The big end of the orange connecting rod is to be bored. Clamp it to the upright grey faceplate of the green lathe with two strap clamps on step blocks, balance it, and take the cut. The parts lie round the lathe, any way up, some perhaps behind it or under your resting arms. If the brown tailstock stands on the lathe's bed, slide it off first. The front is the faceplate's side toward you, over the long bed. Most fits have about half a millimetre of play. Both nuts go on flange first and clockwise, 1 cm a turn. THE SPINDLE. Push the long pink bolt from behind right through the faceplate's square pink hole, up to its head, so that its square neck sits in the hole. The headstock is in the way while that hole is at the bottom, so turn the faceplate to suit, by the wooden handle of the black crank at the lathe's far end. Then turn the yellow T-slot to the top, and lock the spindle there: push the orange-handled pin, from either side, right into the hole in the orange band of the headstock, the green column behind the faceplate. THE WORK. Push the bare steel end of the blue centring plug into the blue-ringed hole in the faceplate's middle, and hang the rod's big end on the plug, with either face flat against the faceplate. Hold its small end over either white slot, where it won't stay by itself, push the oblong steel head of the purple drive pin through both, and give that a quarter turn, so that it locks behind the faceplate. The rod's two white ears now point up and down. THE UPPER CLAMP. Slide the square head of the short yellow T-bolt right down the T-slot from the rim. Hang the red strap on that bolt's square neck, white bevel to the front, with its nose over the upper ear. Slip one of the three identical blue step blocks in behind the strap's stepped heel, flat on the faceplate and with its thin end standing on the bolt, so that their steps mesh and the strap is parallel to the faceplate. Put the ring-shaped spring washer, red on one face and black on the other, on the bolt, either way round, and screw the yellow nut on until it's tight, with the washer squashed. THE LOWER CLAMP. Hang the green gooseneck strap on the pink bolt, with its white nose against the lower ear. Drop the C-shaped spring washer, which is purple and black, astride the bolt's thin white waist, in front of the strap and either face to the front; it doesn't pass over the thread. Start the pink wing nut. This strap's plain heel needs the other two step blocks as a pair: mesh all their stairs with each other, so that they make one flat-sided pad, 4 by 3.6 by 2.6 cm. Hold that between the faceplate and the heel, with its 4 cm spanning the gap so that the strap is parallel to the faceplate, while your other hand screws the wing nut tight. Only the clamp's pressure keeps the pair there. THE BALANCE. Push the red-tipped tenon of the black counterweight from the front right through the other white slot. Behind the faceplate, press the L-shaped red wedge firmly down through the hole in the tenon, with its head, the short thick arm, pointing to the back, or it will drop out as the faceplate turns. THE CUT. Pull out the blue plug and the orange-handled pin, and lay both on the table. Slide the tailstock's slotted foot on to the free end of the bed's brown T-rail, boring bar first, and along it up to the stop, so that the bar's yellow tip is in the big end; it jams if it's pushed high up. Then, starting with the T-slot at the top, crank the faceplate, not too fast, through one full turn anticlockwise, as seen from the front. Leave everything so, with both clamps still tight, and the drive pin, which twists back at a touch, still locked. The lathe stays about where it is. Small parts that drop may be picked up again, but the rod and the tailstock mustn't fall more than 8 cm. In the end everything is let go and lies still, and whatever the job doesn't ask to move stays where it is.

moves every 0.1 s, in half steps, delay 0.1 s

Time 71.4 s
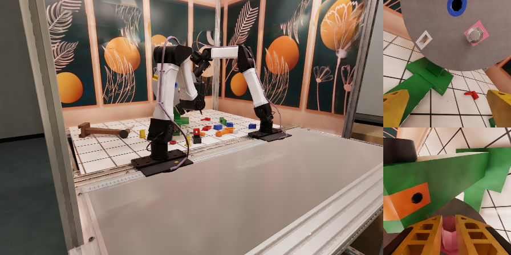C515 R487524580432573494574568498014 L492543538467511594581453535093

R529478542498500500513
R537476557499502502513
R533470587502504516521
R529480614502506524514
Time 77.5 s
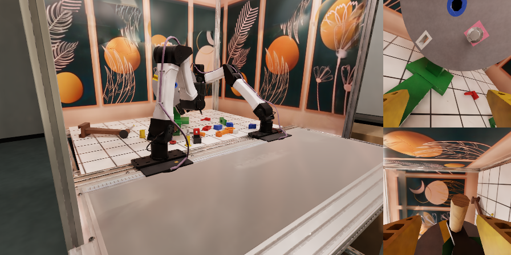C515 R466513611404496474496600501065 L492543538467511594581453535093

R474524494490500494500
R471520493490500494500
R478518493492500494500
R482518494492500494500
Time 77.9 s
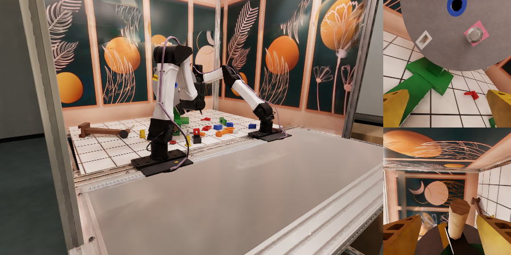C515 R463513611404496474496600501065 L492543538467511594581453535093

R489518497492500494500
R489518499493500496500
R491518498493498496500
R491518496493498496500
R491516496493498496500
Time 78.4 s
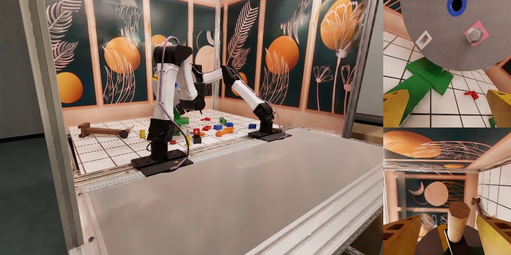C515 R462514611403497474496600501065 L492543538467511594581453535093

R493512496493498496500
R495506497
hold
hold
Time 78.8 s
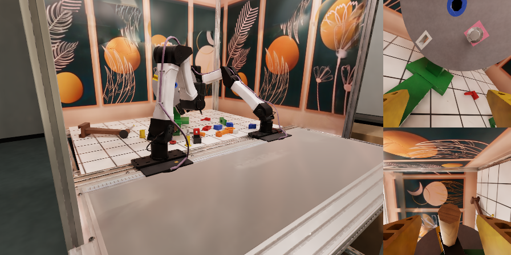C515 R461516610404498474498600498065 L492543538467511594581453535093

hold
hold
R502498501500500500460
R502498501502500500460
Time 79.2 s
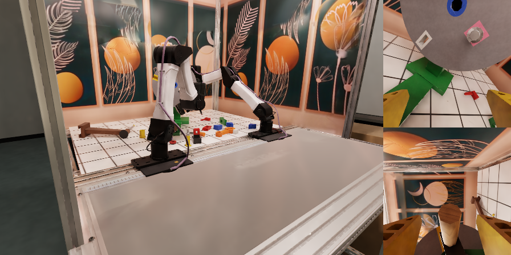C515 R461516610404498474499600497056 L492543538467511594581453535093

R502500501502500500462
R502500501502500501483
R502496500503500503488
R502496500502500501488
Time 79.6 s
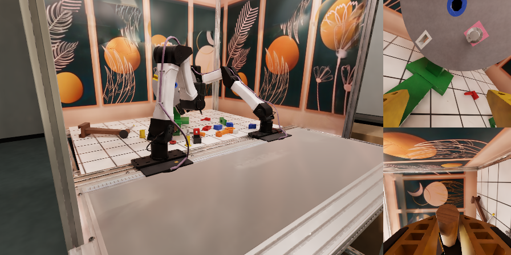C515 R461516610404498474499600496021 L492543538467511594581453535093

R502496501502500501488
hold
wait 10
R513474501505500505507
R526450504508500506500
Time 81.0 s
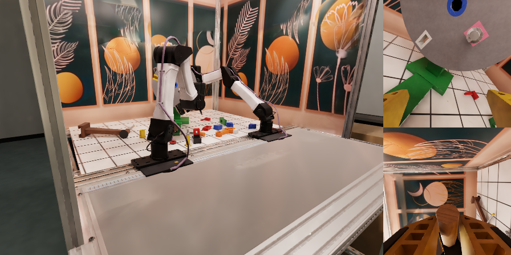C515 R461516610404498474499600496021 L492543538467511594581453535093

R530448503507500504500
R538444503505500505500
R546444503
R552442503505500503500
R554444503
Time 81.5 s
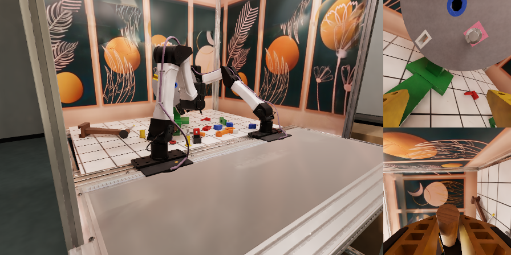C515 R461516610403498474499600497021 L492543538467511594581453535093

R557448504502498500500
R559456504
R559464504500496498500
R555472505
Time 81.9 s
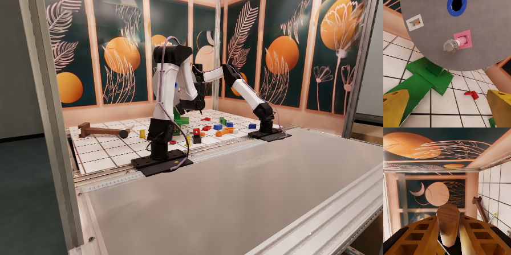C515 R464512610403498475498600498021 L492543538467511594581453535093

R552482503
R548488502497498497500
R542492504
R536494503
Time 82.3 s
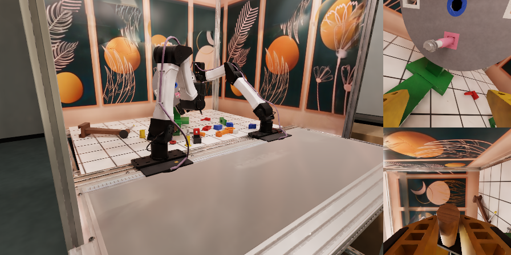C515 R468510610403497475498600498021 L492543538467511594581453535093

R530496503
R528496503
R528496503
R523498502
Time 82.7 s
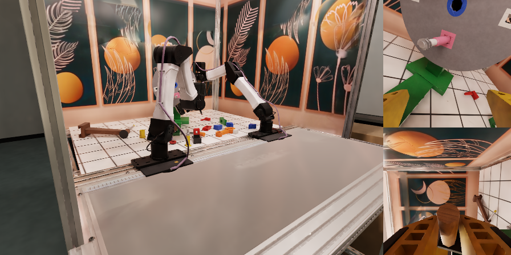C515 R469510610403497474498600498021 L492543538467511594581453535093

R519498503
R515498502
R511500503
R507498502
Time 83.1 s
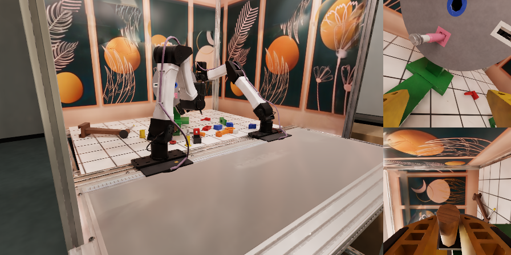C515 R471510610404498473498600498021 L492543538467511594581453535093

R503498503
hold
hold
R499498502
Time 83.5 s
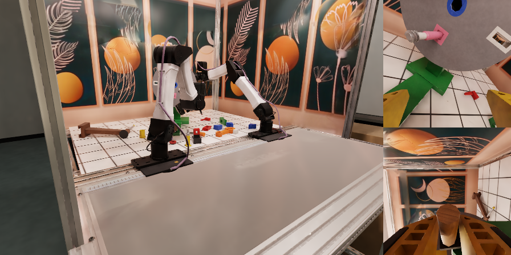C515 R472510610404498473499600498021 L492543538467511594581453535093

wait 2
R494498500
R488500495
R484500494500500500500
R482500494
R484500494
R484500494
R484500494
R484500494
R484500494
R484500494
R484500496
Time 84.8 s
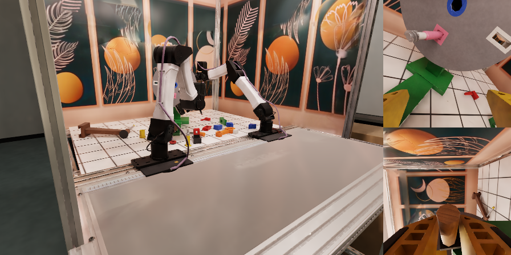C515 R472510610404499473499600498021 L492543538467511594581453535093

R487500499
R489500499
R489498499
R489498499
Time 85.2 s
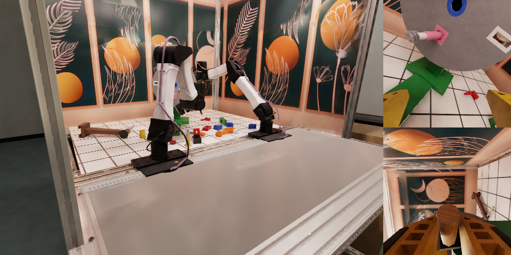C515 R472510610404499473500600498021 L492543538467511594581453535093

R491498498
R494500500
R496500499
hold
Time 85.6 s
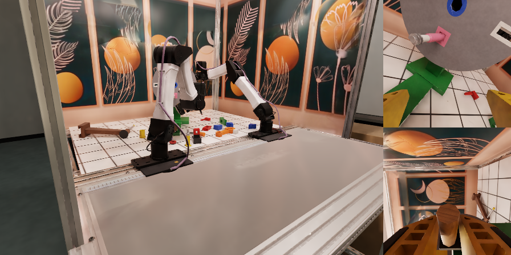C515 R471510610404499474500600497021 L492543538467511594581453535093

hold
hold
hold
hold
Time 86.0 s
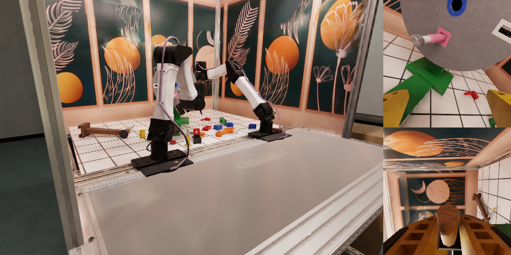C515 R470510610404499474499600497021 L492543538467511594581453535093

hold
hold
R504500501
R505500503500500500500
R505500503
R505500503
R505500503
R505500503
R505500503
R505500503
R505500503
R505500503
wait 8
R502500500500500500540 L483504492485500498487
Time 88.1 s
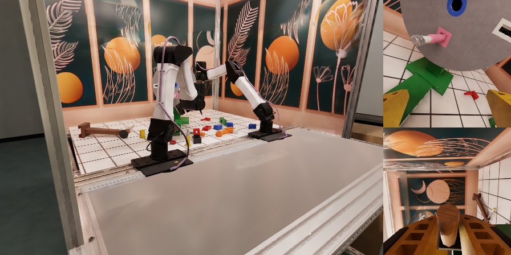C515 R470510610404499474499600497021 L492543538467511594581453534093

R502500500500500500540 L467508484470500495487
R529502507502500500532 L454510464458500490480
R555504515500500498510 L442510453451496488487
R580496504503504495500 L444522442447494487480
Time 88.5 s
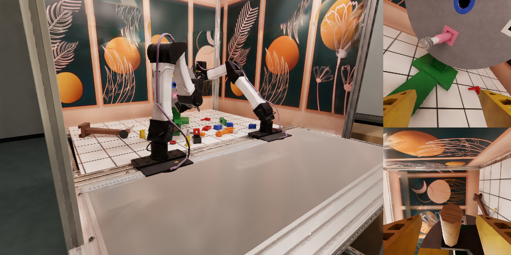C515 R471510611403498474499600497066 L488542535468523592580455539071

R596472488507506494495 L448532435445494485487
R583444470514504498495 L458532441451494488493
R572428442522502498491 L461526438458492488487
R566442427521502495493 L463518435460492488487
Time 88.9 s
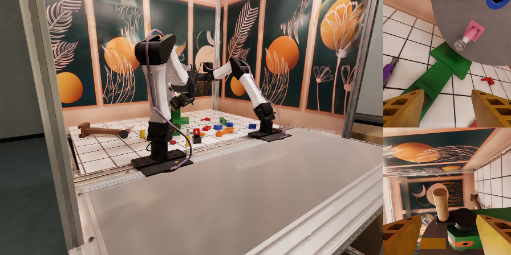C515 R483510613402501480501600496063 L481544528468544584577459550052

R568470421516504490500 L460510432462490487493
R552488443512506489500 L466500447472490489500
R550500446511508487494 L469496444474488488500
R551512440511510485494 L470498438472488489500
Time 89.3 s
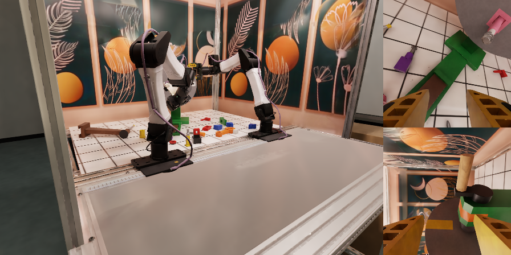C515 R492501601402504481502600507056 L476545519469560574572464559042

R557520425510510481500 L463490429472486487500
R547510441511508485500 L469486442479488489500
R546508439514508484493 L470488438476486488500
R549522434514508482493 L472490433472486487500
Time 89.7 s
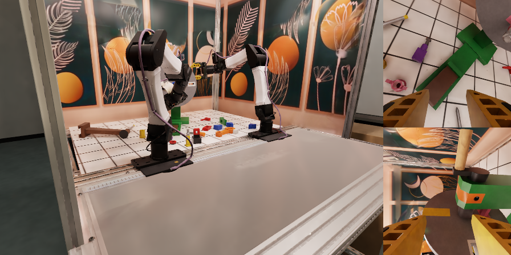C515 R498501593402509484508599510052 L473544512470568567568466565042

R556540420513508478500 L470486423469484485500
R543532435510506481500 L475484436477486489500
R543534435513506480500 L478488431477486489500
R544542431513504480500 L479492425472484489500
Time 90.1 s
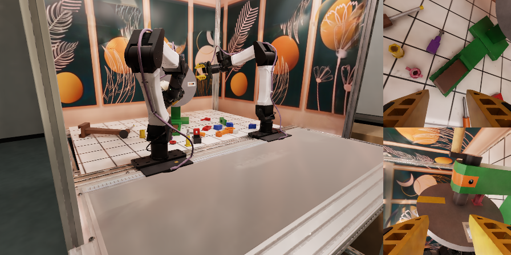C515 R505502585402516490514598516047 L470543505472577557562470572042

R550556415512504474500 L476488415470482487500
R539544428509500479500 L478486431477484489500
R539542426513500478500 L481488426475484492500
R543552425514500476500 L483494418471484491500
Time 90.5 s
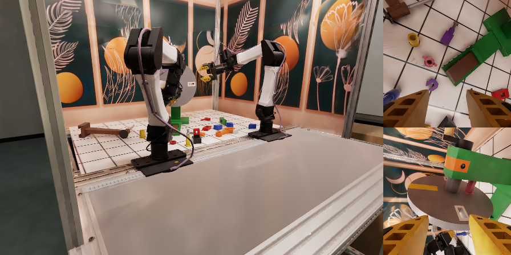C515 R511506576403523494521595522047 L469541497474585546556474579042

R550568413515500471500 L483492409467482492500
R539556428512498476500 L483490424474484494500
R540556430514496474500 L484494420472484495500
R544564429515496471500 L484498413468484496500
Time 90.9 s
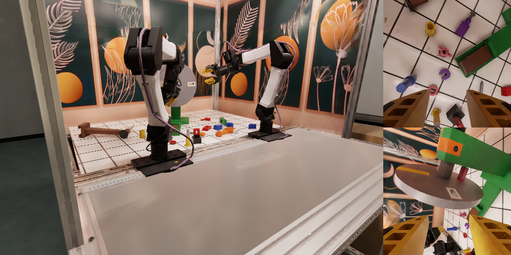C515 R516510567405531497529591529047 L468541489476590535551481584042

R552576414518496466500 L482500406466482494500
R544562429513496472500 L484496422472484497500
R545560433517496469500 L481512426473484499500
R547566434520496466500 L480526429473486499500
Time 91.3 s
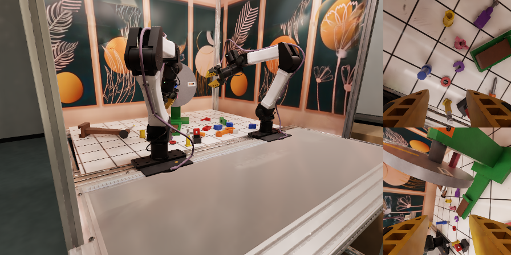C515 R521515557408540500537585537047 L467542481477595522546490588042

R549574432518496464500 L479532433475486500500
R553572426523496459500 L483526440478490502500
R555572426528496456500 L488514454482494503500
R556576420533496450500 L489504464486494503500
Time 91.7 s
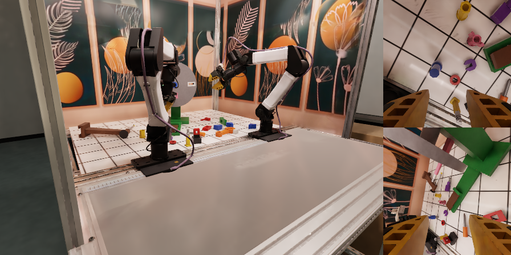C515 R525519548413550504545576547047 L465545476478596515542495591042

R558578421534498446500 L489504466488494503500
R553584426529498445500 L487504466488494503500
R550592436525502446500 L487504466488494503500
R548594446522506449500 L490504468488496503500
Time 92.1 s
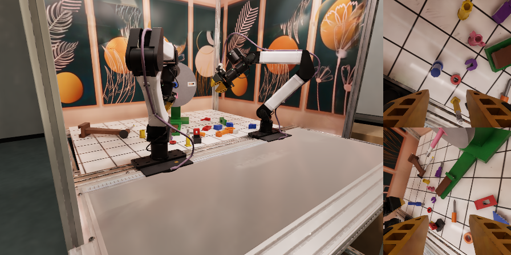C515 R528525532422563506552559562047 L465545475478596514541496591042

R549594450519506454500 L494504475490498502500
R546590455520508458500 L496502485494498501500
R544592454521506460500 L496500493
R541578473518508466500
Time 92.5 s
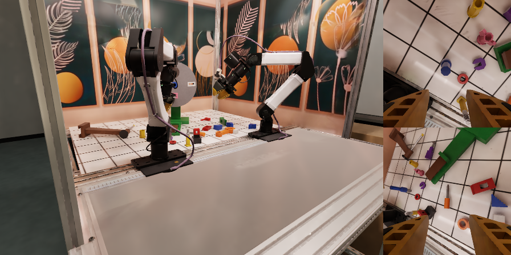C515 R530534520433573508557545569047 L464546472477597509540501592042

R542576477519508468500
R543574475524508471500
R540564479520506474500
R540562486523506476500
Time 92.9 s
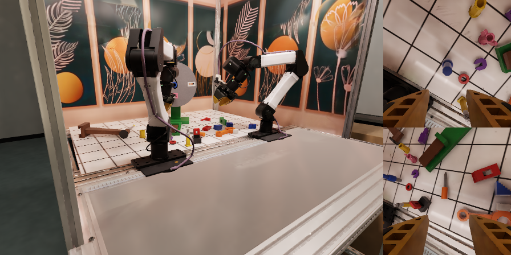C515 R531542510439579510558535573047 L464546471477597509540501592042

R537556493526508479500
R535556485530504480500
R534556487530502480500
R529546499531506484500
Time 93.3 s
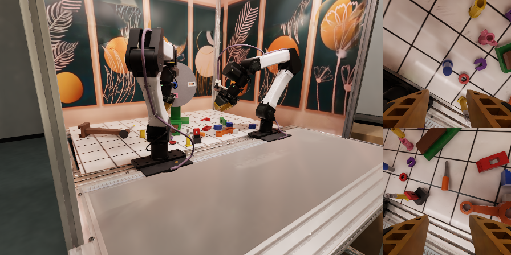C515 R531548503443581514559528576047 L464546471477597509539501592042

R524538504531508486500
R518530508530506488500
R513522511529506491500
R504514507527506493500
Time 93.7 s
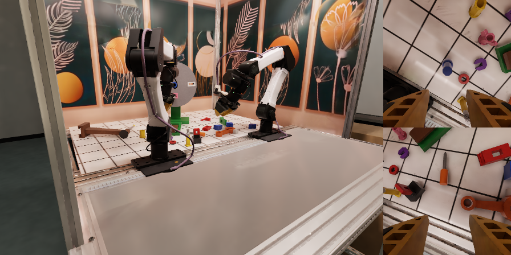C515 R532553499447582521561519577047 L464546471477597509539501592042

R494510500528506495500
R474516494530506496500
R464520495532506498500
R472514503529506499500
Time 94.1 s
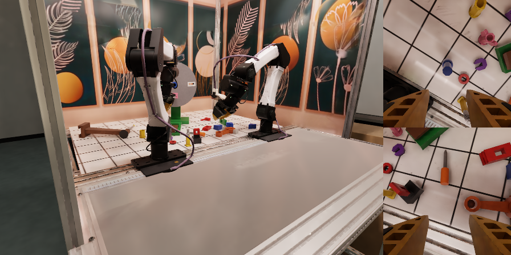C515 R528558496451582529564511576047 L464546471477597509539501592042

R477514514523504500500
R482512525517502502500
R483516531516502500500
R490516534518502497500
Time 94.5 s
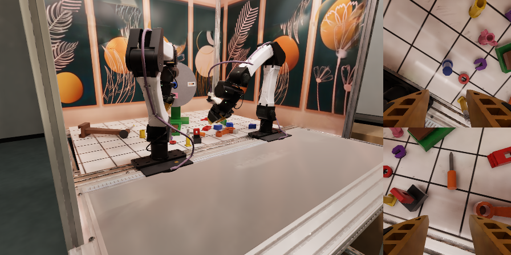C515 R523561494450580533565510575047 L464546471477597509539501592042

R497520538521500495500
R504522538521498493500
R506522540520496491500
R511526543522496488500
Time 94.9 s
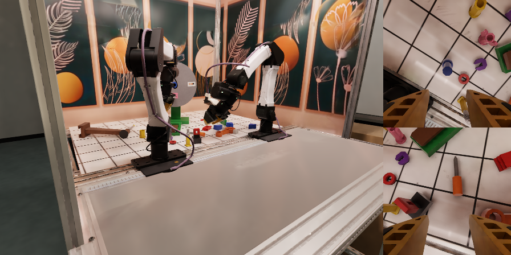C515 R519562494448579533566513574047 L464546471477597509539501592042

R515528542522496488500
R516530539521496486500
R520528538521496486500
R521524534521496486500
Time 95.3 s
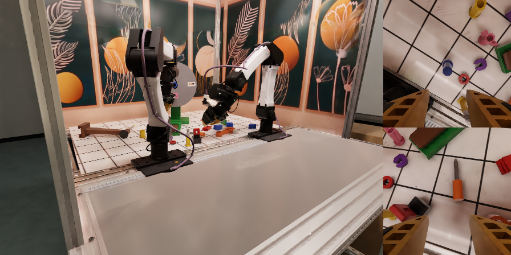C515 R517564496447578534566513574047 L464546471477597509539501592042

R525520533519496487500
R525518533519496487500
R527518532521498484500
R527516532521498484500
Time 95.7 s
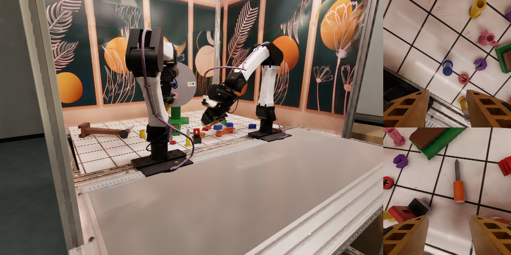C515 R516565496447578534566512574047 L464546471477597509539501592042

R526514528519498487500
R523510525514498490500
R517508518510500491500
R511502512505500495500
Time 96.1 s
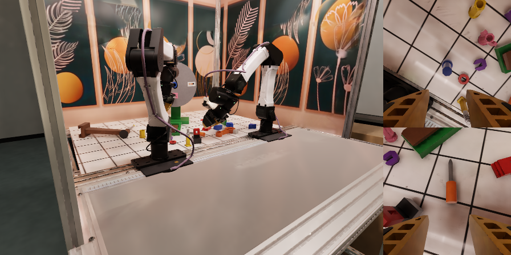C515 R519567499450577539565504576047 L464546472477597509539501592042

R503498503
hold
R500496498
R498496499
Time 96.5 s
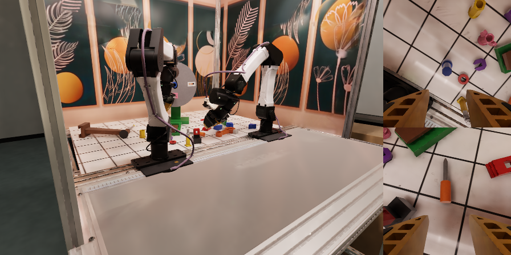C515 R519567500451578540565502576047 L464546472477597509539501592042

R497496497
R497496497
R497496497
R497496497
R497496497
R497496497
R497496497
R497496497
R497496497
R497496497
R497496497
R497496497
R494502500
R490506501
R488510503
R486514503
R484520502
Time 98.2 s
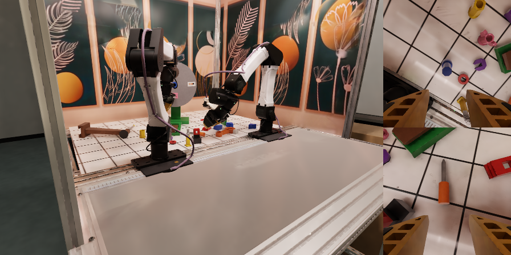C515 R519567501452578540566502575047 L464546472477597509539501592042

R484524500
R484530500
R485534500
R485536500
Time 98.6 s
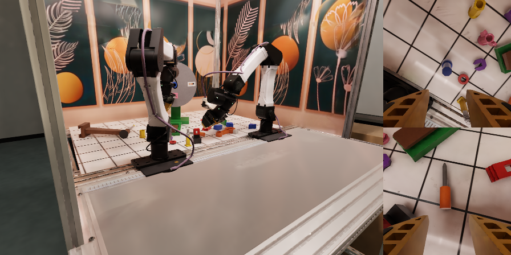C515 R517568502451577540566503575047 L464546472477597509539501592042

R487536499
R488538501
R490538501
R490540502
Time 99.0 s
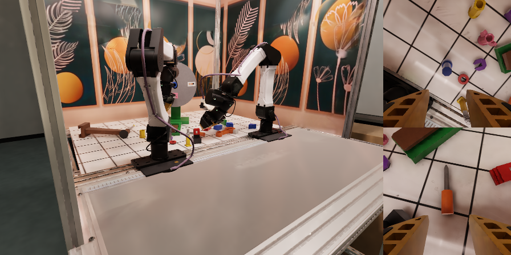C515 R515569503450577541567503575047 L464546472477597509539501592042

R492542502499496496500
R495544503499496494500
R497544503499496494500
R497542503497496495500
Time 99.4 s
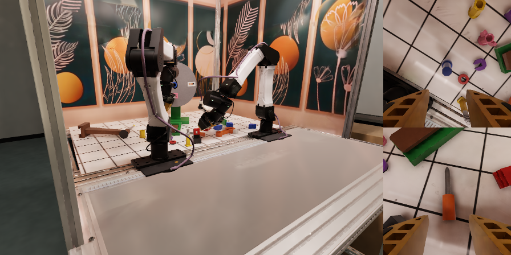C515 R513571504450576541567504574047 L464546472477597509539501592042

R497544503497496495500
R497544503499496494500
R496546501499494494500
R496544501499494494500
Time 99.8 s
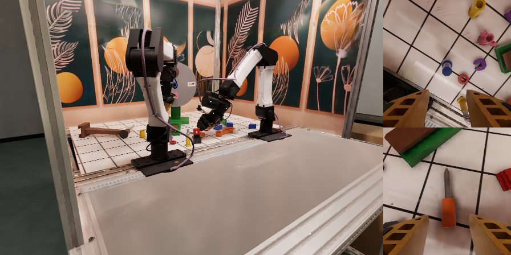C515 R512573505450576541567504574047 L464546472477597509539501592042

R498538500497494495500
R501534498497496495500
R505532497499496494500
R507532496499496494500
